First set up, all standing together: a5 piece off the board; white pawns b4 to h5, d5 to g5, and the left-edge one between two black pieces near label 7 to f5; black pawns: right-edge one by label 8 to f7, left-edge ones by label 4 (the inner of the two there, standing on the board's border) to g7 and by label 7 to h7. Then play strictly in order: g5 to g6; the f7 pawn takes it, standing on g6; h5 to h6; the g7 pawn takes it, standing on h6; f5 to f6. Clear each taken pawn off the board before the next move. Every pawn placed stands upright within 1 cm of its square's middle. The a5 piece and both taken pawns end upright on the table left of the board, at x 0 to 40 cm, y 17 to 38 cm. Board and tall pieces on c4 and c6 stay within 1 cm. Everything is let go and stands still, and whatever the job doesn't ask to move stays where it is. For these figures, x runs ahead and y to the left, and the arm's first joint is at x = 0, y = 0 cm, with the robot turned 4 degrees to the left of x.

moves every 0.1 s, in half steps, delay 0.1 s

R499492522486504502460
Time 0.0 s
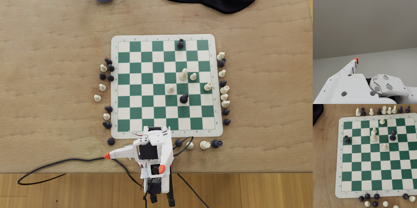C578 R500597240500413450599493512115

R499486540472508501460
R500482564456508501460
R502484574450510503460
R505492600434512502460
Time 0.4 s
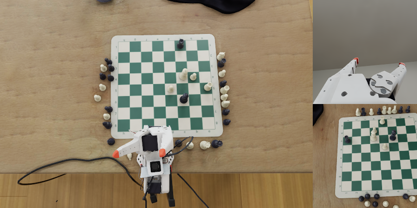C578 R500594251500403476599497511059

R509502618422514504465
R515522622418514504481
R517538618418514506492
R521556611418514506500
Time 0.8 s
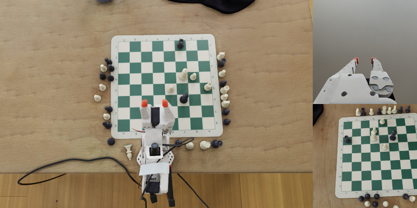C578 R502596277502406535600503502025

R523570603420512506500
R526586591420512508500
R528598579420512508500
R526610561420512508500
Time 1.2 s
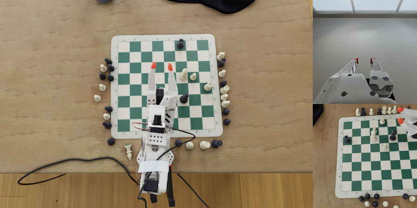C578 R505613297509443582600505493024

R527618549418512508500
R525622527420512510500
R524626513418512512500
R520606497434510510500
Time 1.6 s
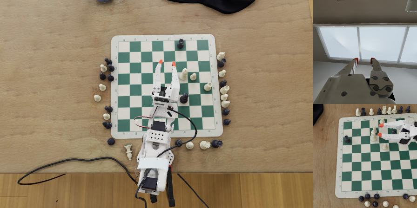C578 R509638305516502599599503484024

R514592486442508508500
R512566482458506507500
R510548484470506507500
R508526490484506504500
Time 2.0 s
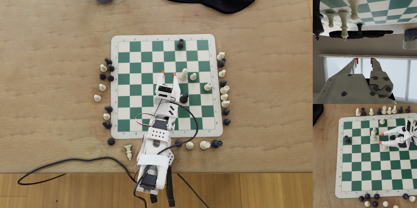C578 R511652303518533593598501481024

R506512494494504502500
R506504496
R506504496
R506506496
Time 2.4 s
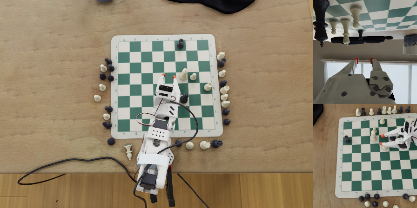C578 R511654302518536591598501481024

R506504496
R504502498
hold
hold
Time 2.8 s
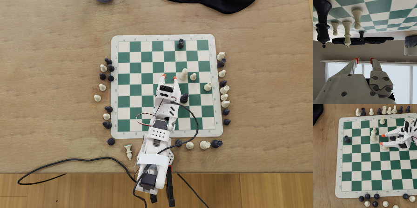C578 R511654302519537591598501479024

hold
R504494492490504504500
R506486482478506507500
R504494484464506513500
R502518486445506519500
R502534490435504520500
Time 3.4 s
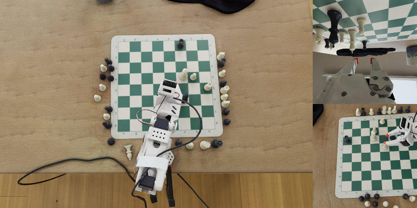C578 R512657297518565573597502475024

R502532496435504518500
R500528498450502515500
R500526500464502511500
R500514500482502506500
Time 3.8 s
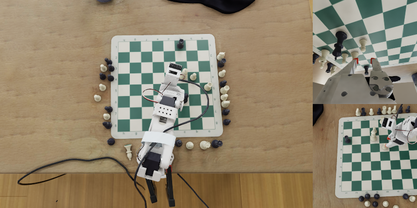C578 R512664296511590543596502473024

hold
R502498502
R502498502
R500496504
hold
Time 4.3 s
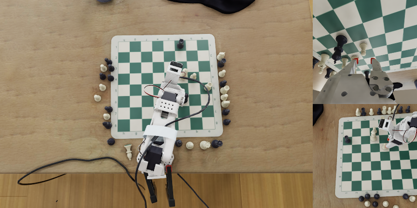C578 R512664297510590541596502472024

hold
hold
hold
R500508514
R501520526504498500500
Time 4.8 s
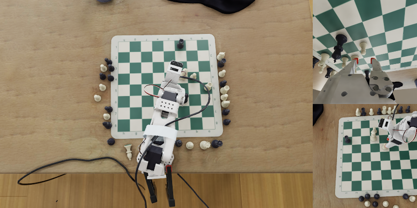C578 R512665297510591540596502471024

R500528514502498500500
R498532498496498500500
R498524496
R496518494
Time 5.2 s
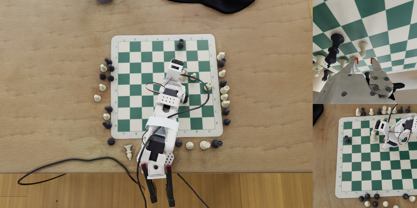C578 R513669300510590542596502471024

R498510496
R498506496
R498504498
R498504498
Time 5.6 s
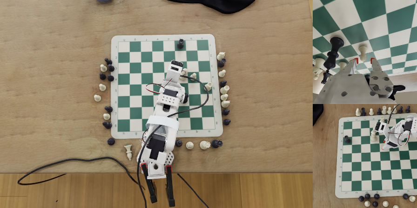C578 R513670299510590541596502471024

R498504498
hold
hold
hold
hold
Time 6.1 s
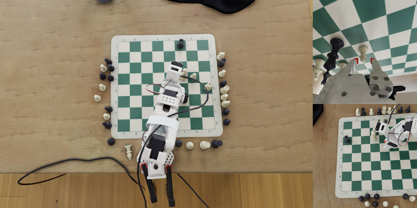C578 R513670299510591541596502471024

R500500500500500500483
R500500500500500500483
R500500500500500500490
hold
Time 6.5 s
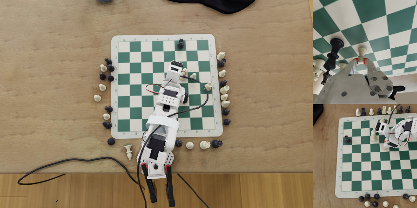C578 R513670299510591541596502471011

hold
hold
R492476504502496500504
R484454506504492500500
R450458505506472498500
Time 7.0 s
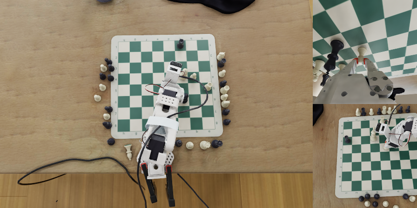C578 R511668298508592539597502474011

R420468502508454498500
R396486499504442500500
R386498499502438500500
R412514494498450500500
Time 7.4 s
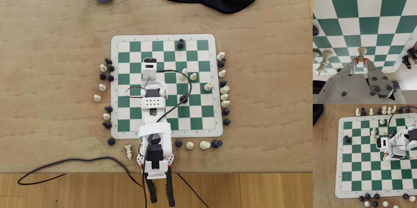C578 R491665298492591541599502514011

R440524492498466500500
R470524497500484500500
R490522500
R500518498
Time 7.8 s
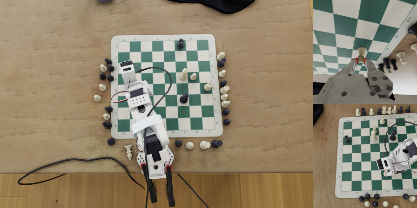C578 R483669298486590541596502528011

R500512498
R498506498
hold
hold
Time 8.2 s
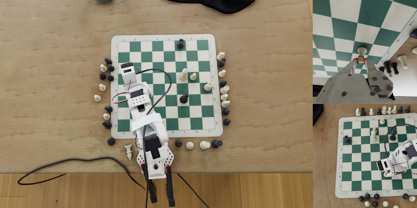C578 R483670298486590541596502528011

hold
R506498500498502500514
R512496502500506500514
R508472508502506502510
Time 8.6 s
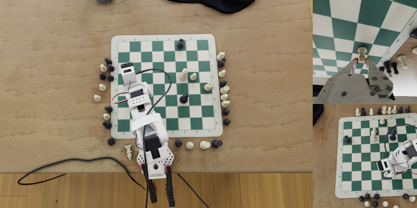C578 R483670298486590541596502528021

R504448508504506502500
R522428517504524506500
R542424519500540508500
R565442524496560508500
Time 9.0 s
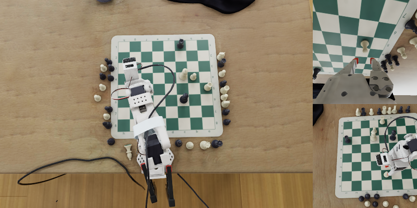C578 R487660298490592537599505514023

R583462524492574510500
R593478523490578510500
R597488525492580512500
R599494523492582512500
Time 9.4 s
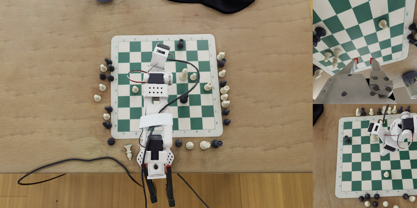C578 R505654303503594533590512459023

R601498523492580514500
R603500523494576512500
R607500523494574512500
R578524514494554510500
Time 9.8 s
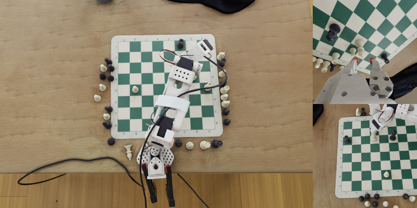C578 R526654309510597524552515416023

R548550507498536506500
R522550503498522504500
R510544496496512504500
R506522496498506502500
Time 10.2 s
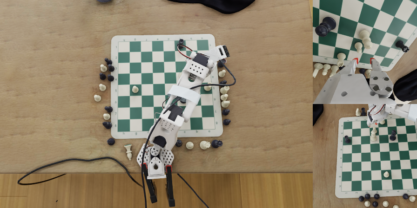C578 R531663311510597521537515409023

R504506496
R506498498
R506498498
R506498498
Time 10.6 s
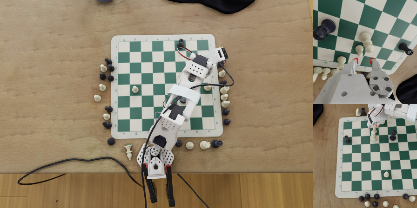C578 R531665310510598520537515408023

R506498498
R504498498
hold
hold
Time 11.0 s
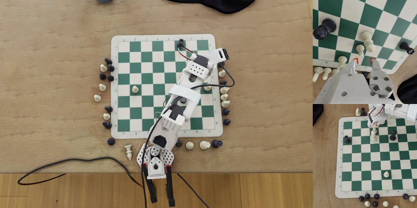C578 R532665310510598519536515408023

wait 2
R500508500488500506500
R500518498476500513500
R500526500482500510500
R502530500494500504500
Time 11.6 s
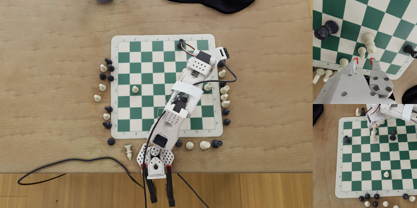C578 R531668309504600508535506407023

R502520500
R500512500
R498508500
hold
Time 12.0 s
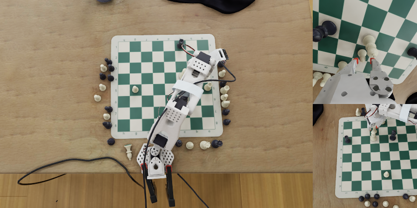C578 R532670310504600508535506407023

hold
hold
hold
R500500500500500500483
R500500500500500500483
